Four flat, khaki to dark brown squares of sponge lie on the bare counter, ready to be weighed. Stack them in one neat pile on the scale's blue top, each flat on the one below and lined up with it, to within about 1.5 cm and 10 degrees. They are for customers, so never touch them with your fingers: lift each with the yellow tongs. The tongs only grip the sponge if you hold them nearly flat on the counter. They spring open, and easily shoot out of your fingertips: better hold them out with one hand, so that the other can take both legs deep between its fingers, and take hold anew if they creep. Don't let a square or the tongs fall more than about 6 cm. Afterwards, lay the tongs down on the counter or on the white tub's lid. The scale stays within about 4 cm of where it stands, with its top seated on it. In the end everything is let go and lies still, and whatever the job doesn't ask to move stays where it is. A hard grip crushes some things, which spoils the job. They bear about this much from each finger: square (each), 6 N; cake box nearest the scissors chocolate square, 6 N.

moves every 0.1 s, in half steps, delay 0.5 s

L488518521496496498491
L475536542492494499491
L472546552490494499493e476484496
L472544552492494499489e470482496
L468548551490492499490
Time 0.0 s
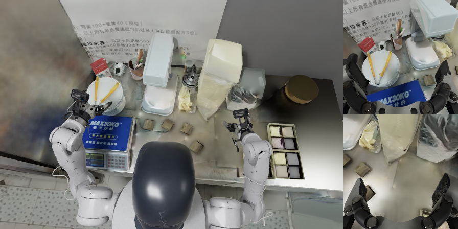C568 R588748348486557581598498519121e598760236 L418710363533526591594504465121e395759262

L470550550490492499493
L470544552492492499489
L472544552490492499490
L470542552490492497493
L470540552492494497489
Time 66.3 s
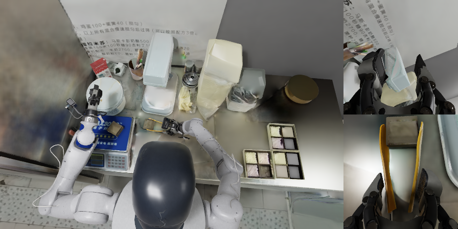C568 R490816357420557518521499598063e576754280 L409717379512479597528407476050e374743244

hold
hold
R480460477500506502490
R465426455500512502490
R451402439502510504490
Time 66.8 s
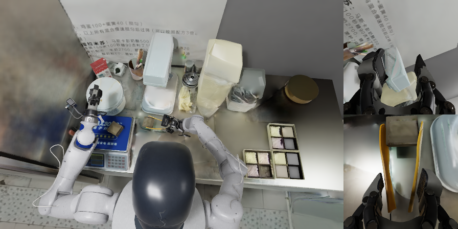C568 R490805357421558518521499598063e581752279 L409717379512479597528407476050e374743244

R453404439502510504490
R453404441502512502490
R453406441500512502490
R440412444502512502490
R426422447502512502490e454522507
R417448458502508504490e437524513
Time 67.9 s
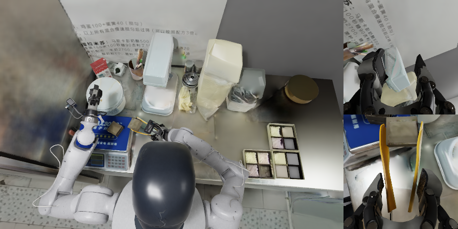C568 R470772337427558535542498591063e581756275 L409717379512479597528407476050e374743244

R423488486502506502490
R447490490
R459504491500502500490
R464514497500506500490
R463516493
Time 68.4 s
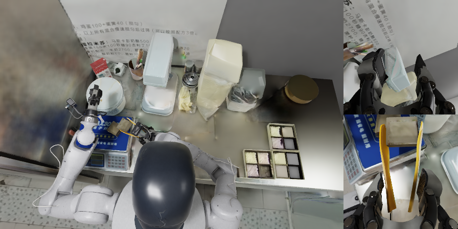C568 R455769333429558540548499588063e568759278 L409717379512479597528407476050e374743244

R469514492500502500490
R476512498
R482508497
R490510499e487508491
R496512500e493510488
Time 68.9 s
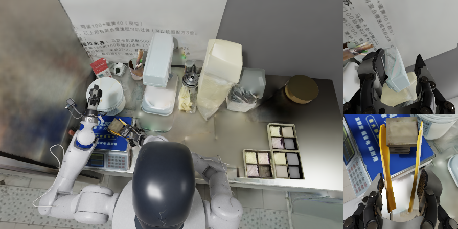C568 R443770331430557543552499585063e557759280 L409717379512479597528407476050e374743244

R498514500
R500510502
R500510502
R500512504
R500510502
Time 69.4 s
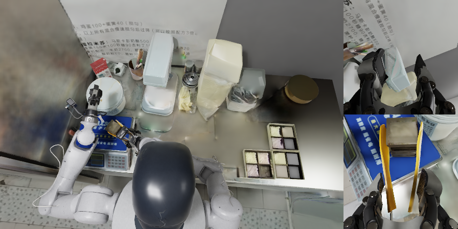C568 R439773330430557544552499585063e553760279 L409717379512479597528407476050e374743244

R500506502
hold
hold
hold
R500502502502502500514
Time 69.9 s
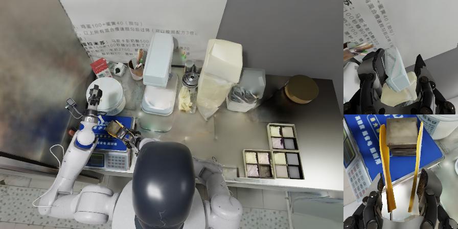C568 R438775330430557544553499585063e553761278 L409717379512479597528407476050e374743244

R500502500500502500507
hold
R500500500500500500495
R500500500500500500495
R500500500500500500495
R535472481500500500505
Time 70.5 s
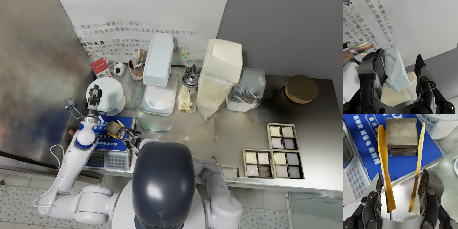C568 R439775331431557544553499585070e553761277 L409717379512479597528407476050e374743244

R569444463
R578438474
R571454489
R570462497502502502500
R548472498
R550498502504500502500
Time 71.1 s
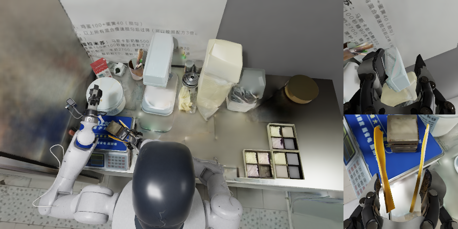C568 R443773328431558544553499585074e556761277 L409717379512479597528407476050e374743244

R562518501502498504500
R571526507
R555546506500502502500
R536562503e536514447
R530578500500502500500e528516446
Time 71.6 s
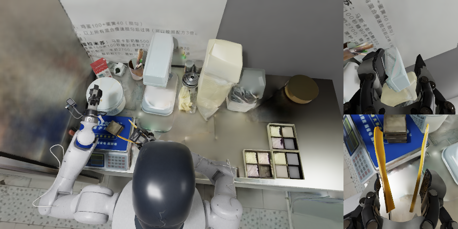C568 R458763325430556545553499585074e569761274 L409717379512479597528407476050e374743244

R522556500
R522556500
R522562500502500502500
R528580500
R522560498
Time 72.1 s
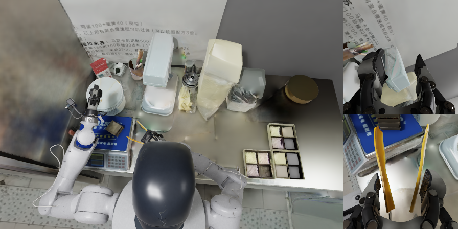C568 R469772325428553545552499585074e582762265 L409717379512479597528407476050e374743244

R520556499500500500500
R520562501
R528582500
R520556499
R520552499500500500500
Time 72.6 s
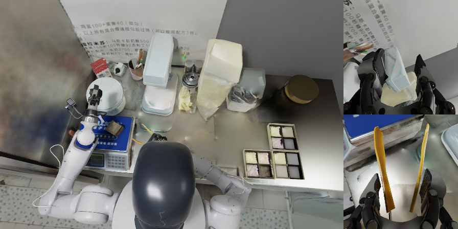C568 R474787326428552546553499585074e586764256 L409717379512479597528407476050e374743244

R518552501
R522562500500502500500
R516548499e499506482
R514538497
R508522499
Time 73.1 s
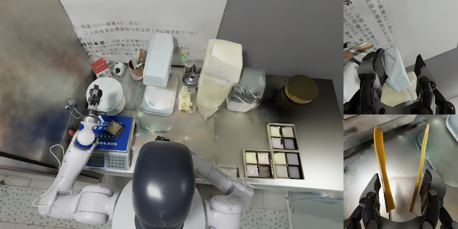C568 R478800326427550546553499585074e589764252 L409717379512479597528407476050e374743244

R504516502
R500516500
R500518500
R498516498
R500512498
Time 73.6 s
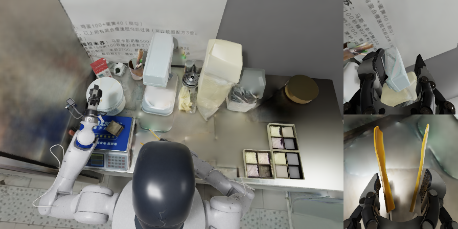C568 R482811326427550547553499585074e589764249 L409717379512479597528407476050e374743244

R500512498
R500512498
R498512498
R498508498
R498504498
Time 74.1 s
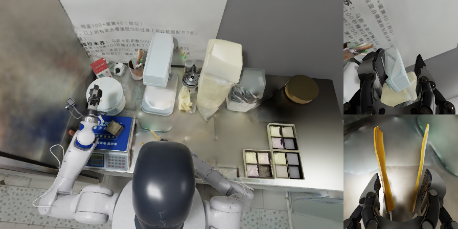C568 R483815327427549547554499584074e588765249 L409717379512479597528407476050e374743244

hold
hold
R500502498500498500514
R500502498500500500508
R500502500500500500517
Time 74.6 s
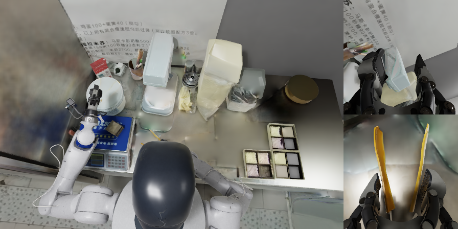C568 R483817327427549547554499584074e588765249 L409717379512479597528407476050e374743244

R500502500500500500511
R500502500500500500530
R500502502500500500525
R510496495500500500517
R521488486
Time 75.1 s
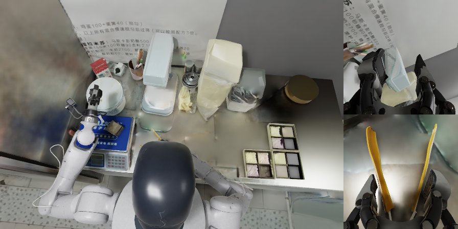C568 R482818326427549547553499585089e588765249 L409717379512479597528407476050e374743244

R527452482
R527422486
R529404486
R535406479
R540410475
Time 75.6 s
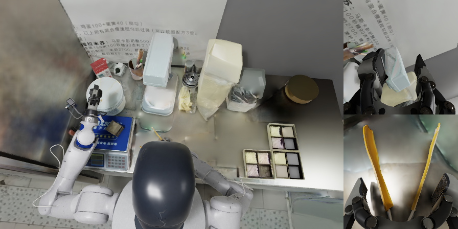C568 R483817325427549547553499585120e589765248 L409717379512479597528407476050e374743244

R544412475
R529448486
R512482495e509494487
Re497504490
hold
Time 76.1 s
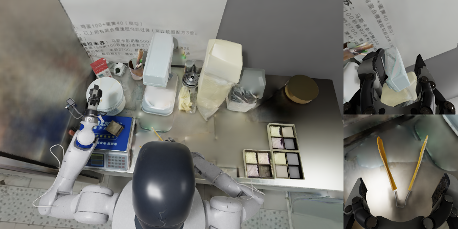C568 R490799321426550546553500585120e599759245 L409717379512479597528407476050e374743244

hold
hold
hold
hold
hold
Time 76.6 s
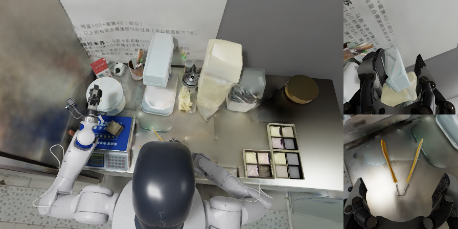C568 R495790318427550547553499585120e604754242 L409717379512479597528407476050e374743244

hold
hold
hold
hold
hold
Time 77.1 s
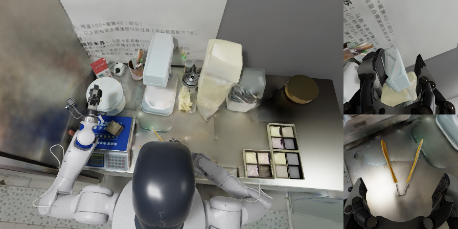C568 R495790318427549547553499585120e604754242 L409717379512479597528407476050e374743244

hold
hold
hold
hold
hold
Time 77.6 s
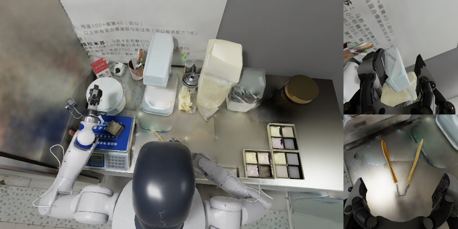C568 R495790318427549547553499585120e604754242 L409717379512479597528407476050e374743244

hold
hold
hold
hold
hold
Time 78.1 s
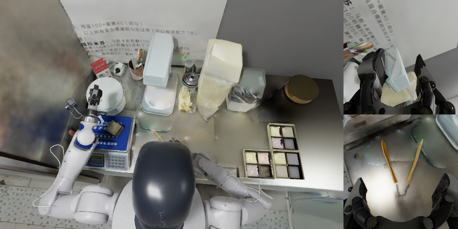C568 R495790318427549547553499585120e604754242 L409717379512479597528407476050e374743244

done
